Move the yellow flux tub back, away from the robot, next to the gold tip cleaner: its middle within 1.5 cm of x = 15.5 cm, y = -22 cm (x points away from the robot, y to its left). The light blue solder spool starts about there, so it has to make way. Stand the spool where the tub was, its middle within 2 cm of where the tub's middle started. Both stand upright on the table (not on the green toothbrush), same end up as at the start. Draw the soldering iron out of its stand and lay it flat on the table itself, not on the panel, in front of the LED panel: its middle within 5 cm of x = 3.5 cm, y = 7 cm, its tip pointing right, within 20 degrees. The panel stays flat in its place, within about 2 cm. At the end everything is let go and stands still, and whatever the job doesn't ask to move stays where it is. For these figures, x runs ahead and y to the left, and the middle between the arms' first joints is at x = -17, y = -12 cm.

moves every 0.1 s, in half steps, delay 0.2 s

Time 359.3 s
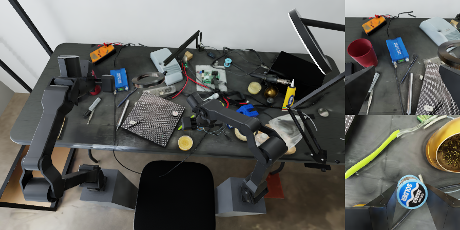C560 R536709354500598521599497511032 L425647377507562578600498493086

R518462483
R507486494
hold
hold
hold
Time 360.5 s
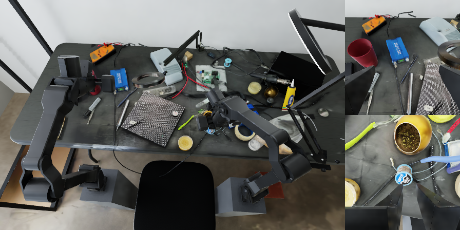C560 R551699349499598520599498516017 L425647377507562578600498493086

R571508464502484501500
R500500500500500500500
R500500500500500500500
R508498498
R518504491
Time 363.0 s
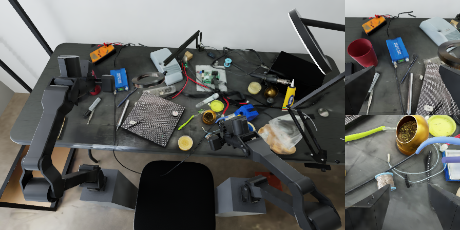C560 R558706343475578557592501539050 L425647377507562578600498493086

R496502501507498502500
R496502501507498502500
R494502500509498504500
R494504500511498503500
R492504500511498503500
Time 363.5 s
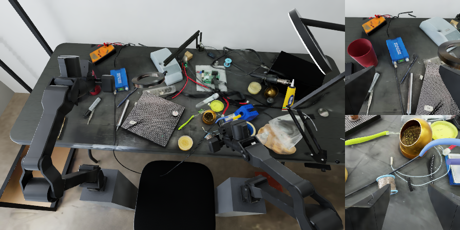C560 R556707343472573563591500540050 L425647377507562578600498493086

R492504500511498503500
R494504500509498504500
R494504500509498504500
R496502501507498502500
hold
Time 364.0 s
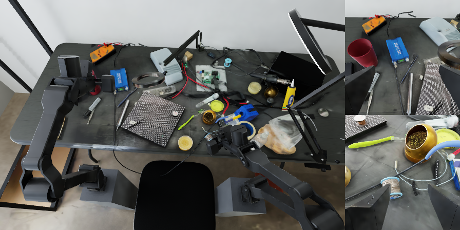C560 R554708343468566568590499543050 L425647377507562578600498493086

hold
hold
hold
R495502497500496502500
R489502497503492503500
R488504495505490503500
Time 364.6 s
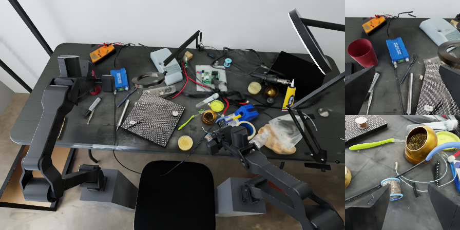C560 R554708343467564570590500543050 L425647377507562578600498493086

R491504496504490501500
R491502496502492501500
R491502496502492501500
R491502496502492501500
R491502496505492503500
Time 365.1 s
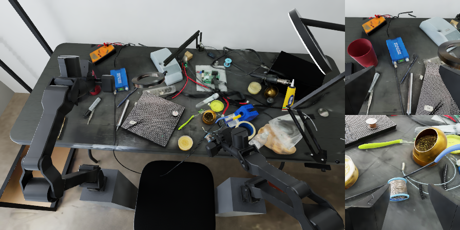C560 R551708342460561569587500550050 L425647377507562578600498493086

R491504496505492503500
R496502499
R495502497500496500500
R493502498502494501500
R491502496502492501500
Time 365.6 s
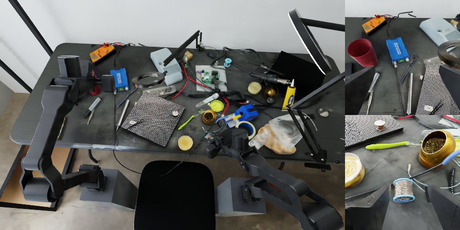C560 R549709341455558568584500555050 L425647377507562578600498493086

R491502496504492501500
R491504496502492501500
R495502497
hold
hold
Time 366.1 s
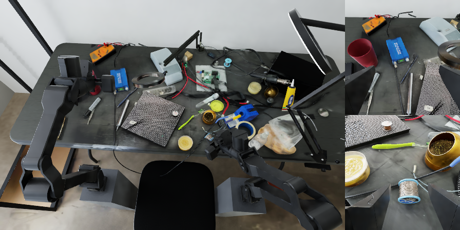C560 R547709340450556566580500560050 L425647377507562578600498493086

hold
hold
R499508504
R495518505
R495522505
R495522505
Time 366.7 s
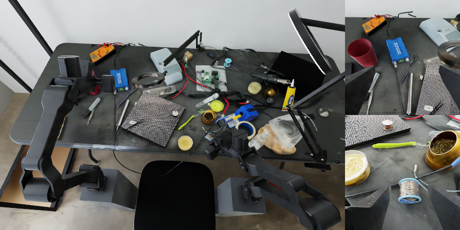C560 R547710341450556566580501560050 L425647377507562578600498493086

R495522505
R497522505
R497518503
R499516502
R498510500500500500476
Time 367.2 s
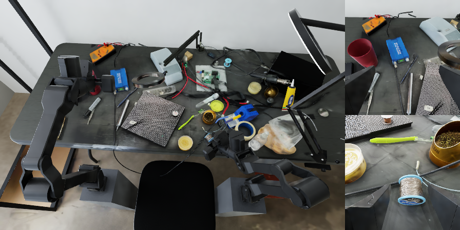C560 R546715342450556566580500561050 L425647377507562578600498493086

R500504500500502500476
R500502500500500500489
R502502500500500500494
R502500500500500500494
R500502500500500500494
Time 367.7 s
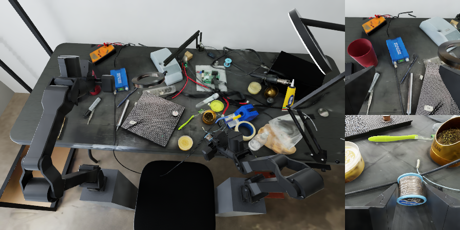C560 R546717342450556566580500560032 L425647377507562578600498493086

R506484499492498494504
R514464499484496485500
R526454496474496480500
R531446499476494479500
R535446499476494477500
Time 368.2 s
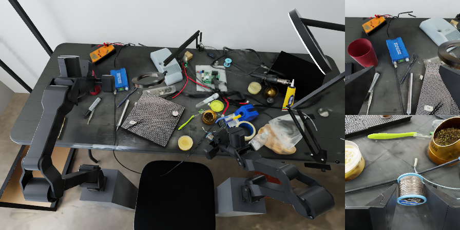C560 R548713342453564560579500561032 L425647377507562578600498493086

R539448498476494477500
R541450498474494478500
R541452498474494478500
R543452498474494478500
R543452498476494477500
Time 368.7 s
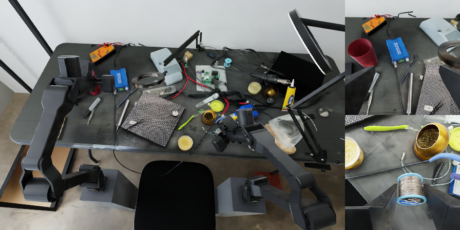C560 R557700342465584541576500565032 L425647377507562578600498493086

R545454499476494477500
R545454499474494480500
R529474499484496487500
R508490500495498497500
hold
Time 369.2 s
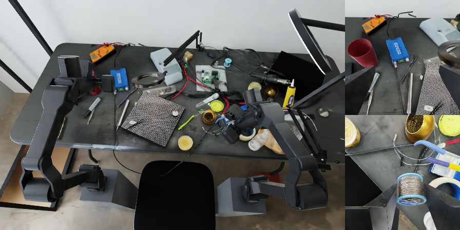C560 R568688341479596520572501570032 L425647377507562578600498493086

hold
hold
hold
L510506500498504500500
L536522495494512501500
L573546486488524501500
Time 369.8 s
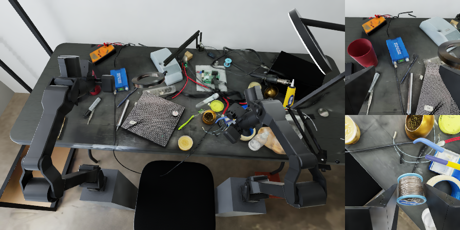C560 R568688341479596519571502570032 L426647377507562578600498493086

L603564474483534504500
L624580459479542505500
L635588439477548508500
L634592419476552512500
L625592405477552514500
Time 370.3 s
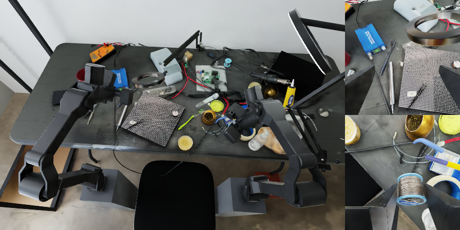C560 R568688341479596519571502570032 L448661370524572565594499467086

L606588395479550516500
L585580394481546515500
L563566406485540514500
L543550425490530511500
L523530453494518508500
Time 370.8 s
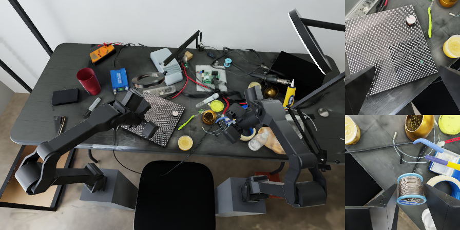C560 R568688341479596519571502570032 L474682345536585537572500431086

L510510481499508502500
hold
hold
hold
hold
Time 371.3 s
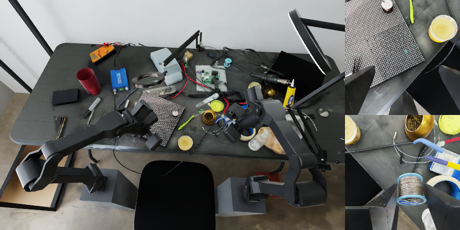C560 R568688341479596519571502570032 L478687337537588530564500423086

hold
L508502500499502502500
L533508500497506503500
L566518502495512505500
L595530499494518508500
L611540491494520510500
L613552484494522510500
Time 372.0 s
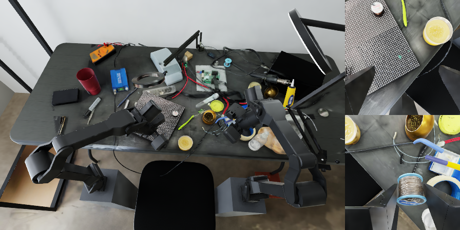C560 R568688341479596519571502570032 L487690337535590525559500419086

L603558476494520510500
L583550477496516509500
L553534482498510507500
L523514494
L504502501
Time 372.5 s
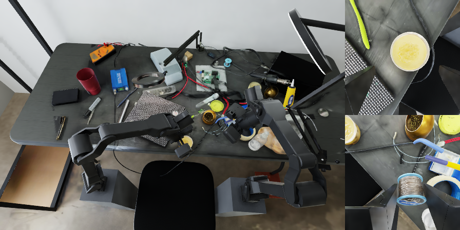C560 R568688341479596519571502570032 L511703332531594516544500410086

hold
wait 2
L505508503
L509516504
L510522506
L509522504
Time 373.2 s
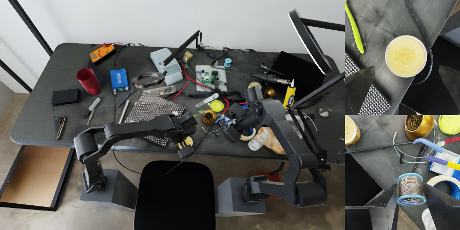C560 R568688341479596519571502570032 L513705332530594515544500410086

L509522504
L509520504
L508520506
L508520506
L507522504
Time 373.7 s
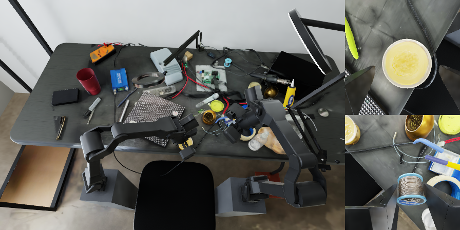C560 R568688341479596519571502570032 L515710333530594515544500410086

L509522504
L507518504
L505514503
L502506501500500500474
L500502500500500500474
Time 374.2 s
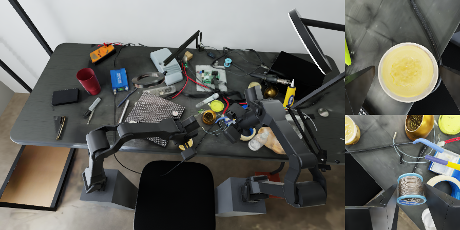C560 R568688341479596519571502570032 L517715334530594515544500410086

L500500500500500500488
L500500500500500500495
L500500500500500500495
L500500500500500500495
L504484509500500500505
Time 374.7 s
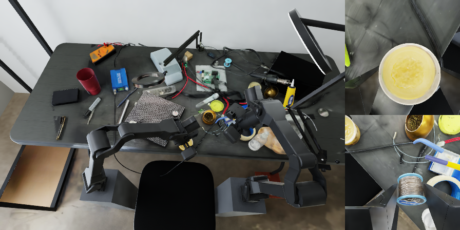C560 R568688341479596519571502570032 L517716334530594515544500410066

L511468520
L518454531
L521452534
L514472521
L506492507
hold
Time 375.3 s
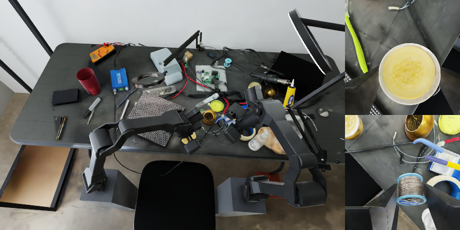C560 R568688341479596519571502570032 L520707340530594515544501410066

hold
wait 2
L504498509
L509498518
L512498524
L514500523
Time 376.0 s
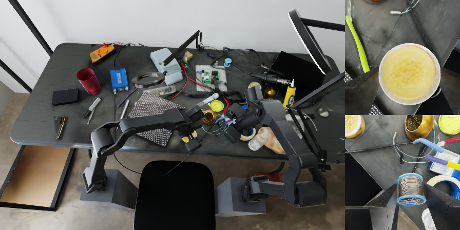C560 R568688341479596519571502570032 L521707341530594515544500410066

L514500523
L514502523
L514500523
L514500523
L514500523
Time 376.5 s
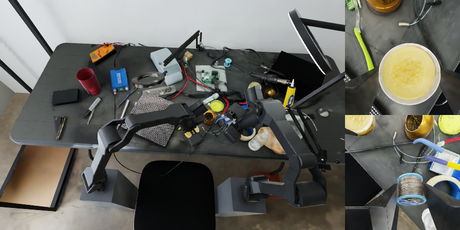C560 R568688341479596519571502570032 L524707346530594515544500410066

L514502521
L514502521
L514504523
L514504523
L512506524
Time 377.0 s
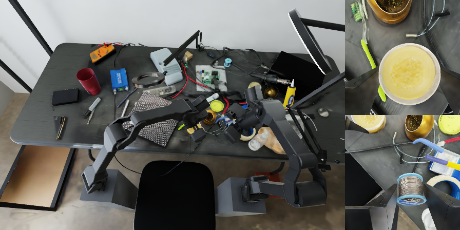C560 R568688341479596519571502570032 L528708352530594515544500410066

L512508522
L513510519
L511512520
L511514518
L510518514
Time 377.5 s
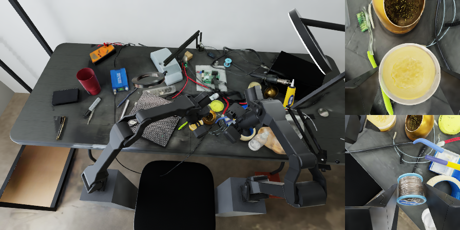C560 R568688341479596519571502570032 L531711358530594515544500410066

L509522510
L506518507
L500512502
L500504500500500498520
L500502500500500498520
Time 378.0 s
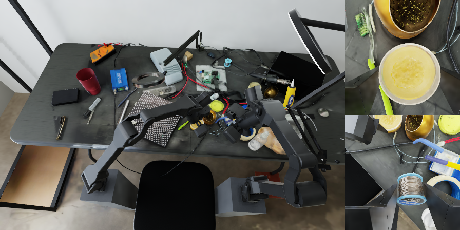C560 R568688341479596519571502570032 L532715360530594515544500410066

L500502500500500500513
hold
hold
hold
hold
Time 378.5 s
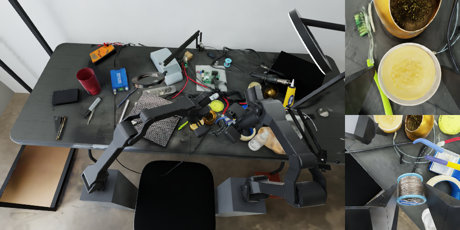C560 R568688341479596519571502570032 L532716360530594514544499410086

L495482495501498498500
L487462491
L470436481504496493500
L456420472506492490500
L448416464506492490500
L445420462506492490500
L441420463506492490500
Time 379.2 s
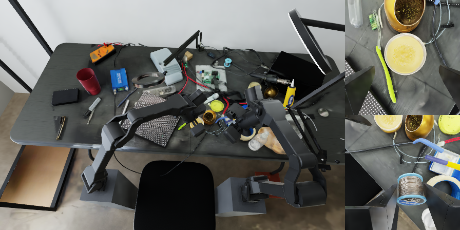C560 R568688341479596519571502570032 L527704357534592518547500412086

L441422463506492490500
L441422463506494490500
L441424461508494490500
L440422459508492490500
L440424459506492490500
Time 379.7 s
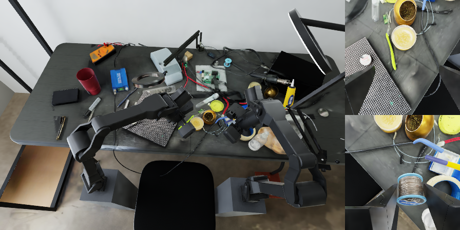C560 R568688341479596519571502570032 L512682347541587526553500415086

L464454478502496493500
L488486493
hold
hold
hold
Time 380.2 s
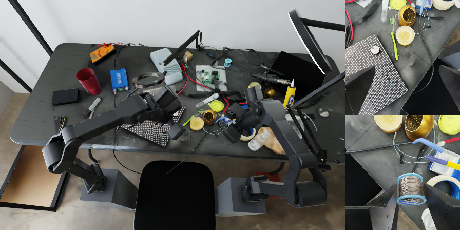C560 R568688341479596519571502570032 L503669342545584531557500418086

L493500504500498500500
L474492519500490500500
L445484536500482500500
L415478548502474500500
L388474553502466500500
L365472553502460500500
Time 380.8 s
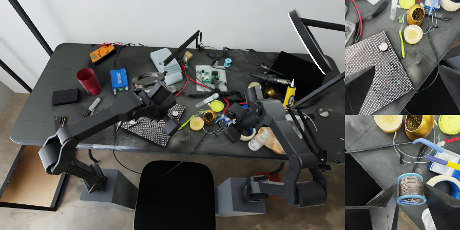C560 R568688341479596519571502570032 L495667347542584535563500422086

L350470544501456498500
L339472530501452498500
L336476512502450500500
L337480493502450500500
L347484474502450500500
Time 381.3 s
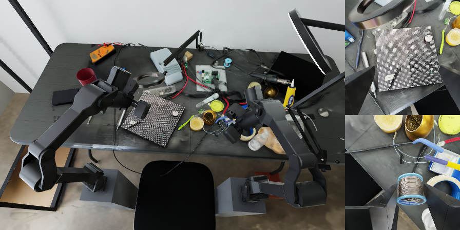C560 R568688341479596519571502570032 L464661357529583548585500448086

L360486461502450500500
L379492452502454500500
L396496448502458500500
L417498449502464500500
L439498454502470501500
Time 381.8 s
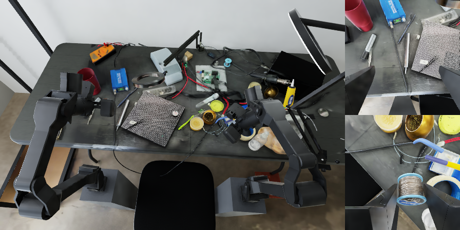C560 R568688341479596519571502570032 L424656350504581558600500492086

L458500463502478501500
L476500479502488500500
L489500490
hold
hold
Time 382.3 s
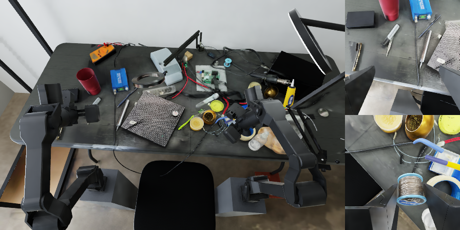C560 R568688341479596519571502570032 L412656341492580559599500513086

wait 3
R497502503499498496500
R484506504496490491500
R467510508490478484500
R452516512484468477500
R437522512483460471500
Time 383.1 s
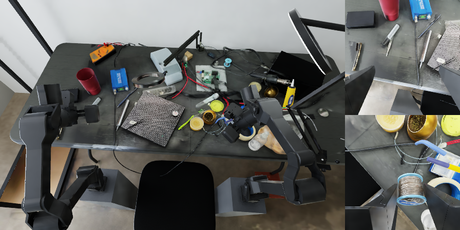C560 R566689342482597516568501573032 L412656341492580559599500513086

R422530509482452463500
R408536504483444459500
R400542496485440456500
R396546487489438455500
R396548479495438454500
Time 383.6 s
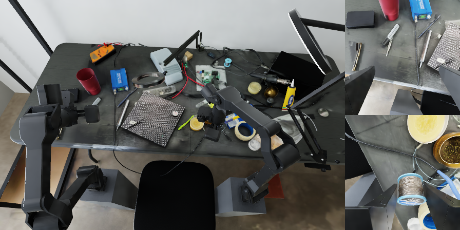C560 R547696344509600499533499595032 L412656341492580559599500513086

R401548469497440455500
R411544465498446461500
R427538465500454469500
R443528471502464477500
R468518481502478485500
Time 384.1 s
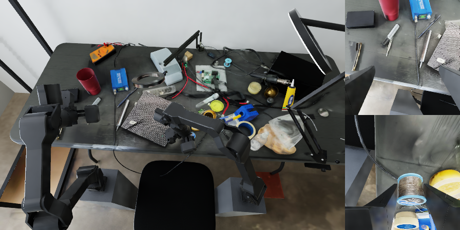C560 R524707338540591506485500599032 L412656341492580559599500513086

R488508493500492494500
hold
hold
hold
hold
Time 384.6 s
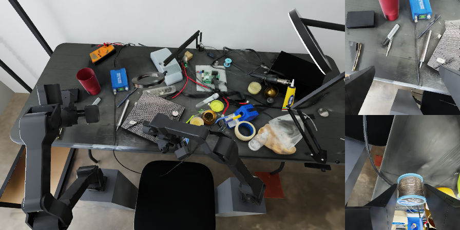C560 R517711334549586514469502595032 L412656341492580559599500513086

R500508500
R500516500
R500522500
R500522500
R500522500
R500522500
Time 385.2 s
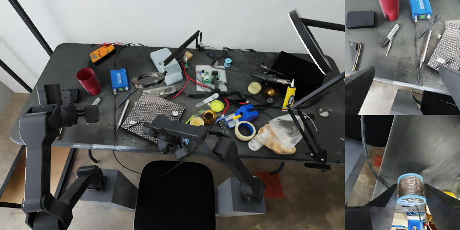C560 R517714334549586514469502595032 L412656341492580559599500513086

R500518500
R500514500
R500506500500500500517
R502504500500500500517
R502502500500500500511
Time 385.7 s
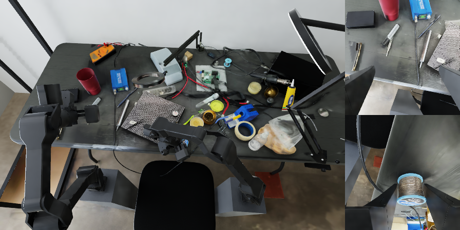C560 R517718334549586515468502595034 L412656341492580559599500513086

hold
hold
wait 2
R504482501497498511500
R508462500491498521500
R517452504489496530500
